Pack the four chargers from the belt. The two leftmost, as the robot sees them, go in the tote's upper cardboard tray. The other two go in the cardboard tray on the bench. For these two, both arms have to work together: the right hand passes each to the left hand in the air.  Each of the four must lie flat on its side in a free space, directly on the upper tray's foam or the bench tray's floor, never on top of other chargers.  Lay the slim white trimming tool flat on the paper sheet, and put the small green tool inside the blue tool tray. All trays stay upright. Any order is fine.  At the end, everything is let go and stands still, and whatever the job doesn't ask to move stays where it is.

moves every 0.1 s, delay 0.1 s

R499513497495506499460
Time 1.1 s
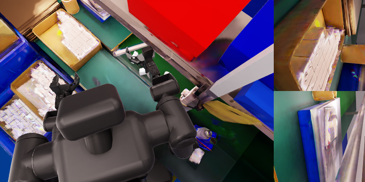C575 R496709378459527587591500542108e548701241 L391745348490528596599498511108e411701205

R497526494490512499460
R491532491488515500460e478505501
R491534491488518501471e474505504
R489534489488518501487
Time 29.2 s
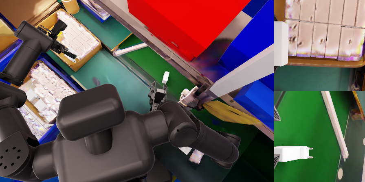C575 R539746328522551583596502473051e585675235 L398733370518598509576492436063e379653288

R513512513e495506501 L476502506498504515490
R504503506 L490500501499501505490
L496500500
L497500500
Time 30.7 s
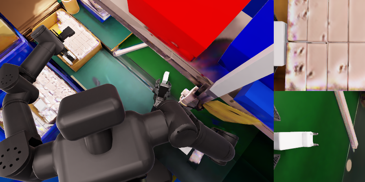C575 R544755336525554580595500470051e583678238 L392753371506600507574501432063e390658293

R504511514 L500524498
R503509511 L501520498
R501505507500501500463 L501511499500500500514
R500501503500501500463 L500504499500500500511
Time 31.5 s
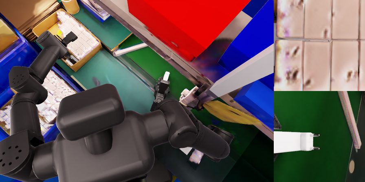C575 R545759340526554580595500470026e582681240 L391761371505600507574501432072e394661293

hold
R497488501 L501488500
R495476500 L501475500
R478470505504500503490 L500458502
R464472509507499505490 L499449502
R448479515509498508490 L508447502500499495500
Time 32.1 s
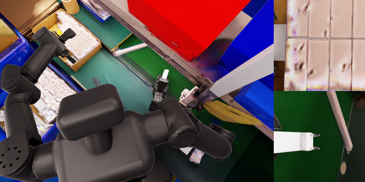C575 R538749342524551583595504470026e579683241 L392747371506600506574500433072e388656292

R442485519510498509490e461531496 L516450500499497491500
R438490521510498510490e456532498 L527465499498494485517
R439492522509497510490 L535477499497492480517
R440490524509496510490 L537487497495491479513
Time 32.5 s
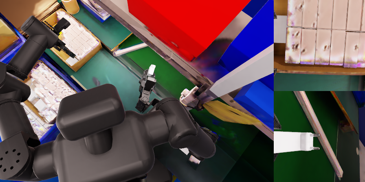C575 R514745349515542590595520475026e566693241 L403732370526596504577482438083e384651292

R440488525509495510490 L538491496495491479505
R440487525509495511490 L540492496495492478500
R441485525508495511490 L540492495495492478500
R441484525507494510490 L540492496495491478500
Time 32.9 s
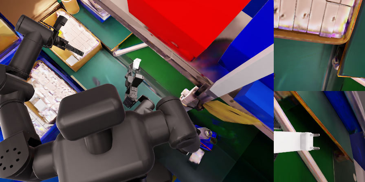C575 R490740359503533594592536484026e551701247 L419728369554584503573455449088e386654292

R440482525507494510490 L541491495494491478500
R442482524507495510490e468509533 L540492495494492478500
R443482522506496510490e469506536 L541492495495492478500
R452484519505497507490 L537493495496491480500
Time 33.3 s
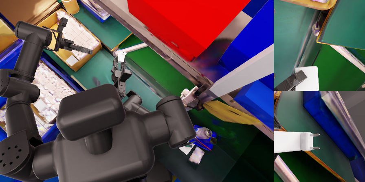C575 R470735366494525597588548493026e539704255 L434724368575566505562433460088e388658291

R459486514504497506490 L534494495496492482500
R478493508502498504490 L520496497497496489500
R492497503e498500510 L507499498499499496500
Re503500508
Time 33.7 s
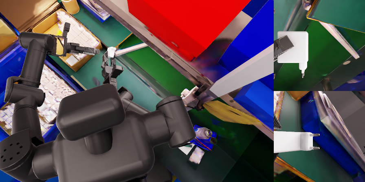C575 R457731371489521597584554498026e530705261 L445722367586550509550420467088e389665288

R499498500
hold
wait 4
L512505502499500501500
L525510504498500502500
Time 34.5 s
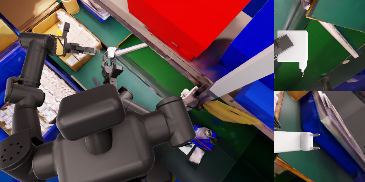C575 R457731371489521597584554498026e531705264 L446722367586551510551420468088e391666289

Re506499514 L531512503
Re508498519 L527512502
R498498502 L520513501
L518511501
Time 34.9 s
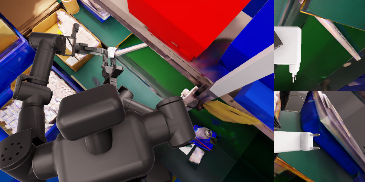C575 R457731371489520597584554498026e533705267 L457727368585552509552420469088e397667291

L513508501e505497503
Re507497518 L512506501e503496503
Re506497518 L502506501500500502462
R499498501 L500502501500500501462
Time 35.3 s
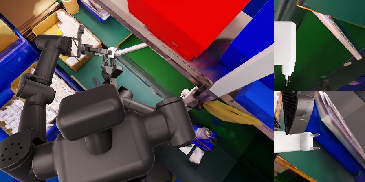C575 R457731371489521597584554498026e534705269 L461730368585552509552420469083e399667292

L501500501500500500469
L501500501500500500486
L500501500500500500489
L500500501501500500489
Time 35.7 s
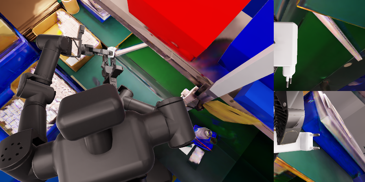C575 R457731371489521597584554498026e534704271 L461730368585551509551420469063e399667292

L500500501501500500489
R499500500500500500520
R499500500500500500520
R500500500500500500516
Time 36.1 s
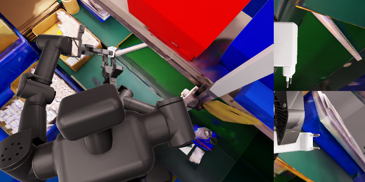C575 R457731371489520597584554498033e534704271 L461730369585551509551420469063e399667292

R501500500500501500506
hold
hold
hold
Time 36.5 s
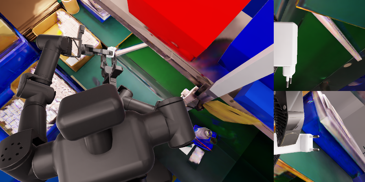C575 R457731371489520597584554498044e534704271 L461730369585551509552420469063e399667292

hold
R502498488
R503495475
R502499461497500502500 L494501514501500502490
R503502453493500504500e517500482 L488503527502500504490
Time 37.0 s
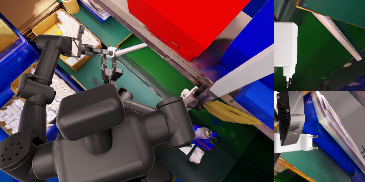C575 R458729363490521597583555496044e537705268 L460731370585551509551420469063e400664294

R501514462485501509500e513499487 L467499527506501514490
R499525474479502514500 L447495520508502523490e480480503
R499525484477503515506 L435492514510504525490e465486496
R499524487477504514506 L437492510510506526490
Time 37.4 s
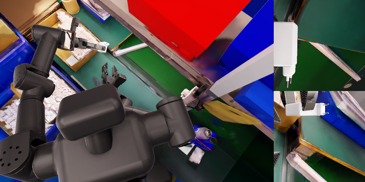C575 R459738351487545588573564477045e540705263 L442730379569571513569440460063e399656297

R498520490477504514500 L438493509509506525490
R498519490477504514500e505499507 L437495510508506526490
R498515491477504514500e505499510 L435498510508507526490
R497512492478504514500 L436499510507508526490
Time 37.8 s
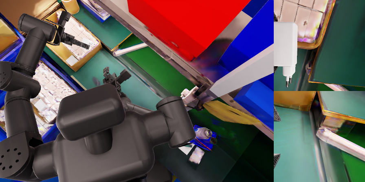C575 R458748346481571568558564450049e541704264 L416729382541590518581473448063e390651295

R497509491477505514500 L434500511506508526490
R497509488477505513500 L436501511506507526490
R495506486477505512500 L434501508507506526490
R495506483476505512500e501499510 L434502506507507526490
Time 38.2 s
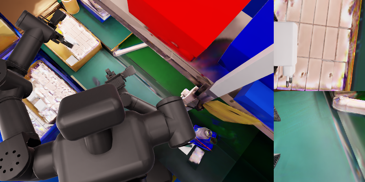C575 R456752341471585545545553428049e542704266 L392730385512597523580504440063e386647294

R493503481476506512500e501499512 L444501502506506522490
R495500482477506511500 L455500499506504518490
R491497477477506511500 L476499499504502509490
R491496473476507510500 L493501497
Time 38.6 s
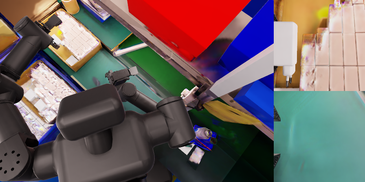C575 R453754330458590512530527408049e541704268 L370729386485594532570532437063e379648290

R489496468475508510500e496500505
R488496467475508509500e499499506
R494497483488503504500
R497497497497501501500
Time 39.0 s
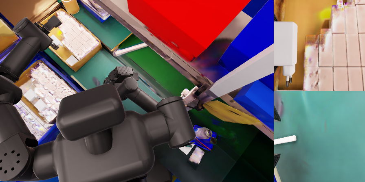C575 R450753319449585490520501402050e539704269 L371730386486594532570532436063e378648289

R500499500
hold
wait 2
R489507499501502501500 L500520500
R478513498501505501500 L500539500
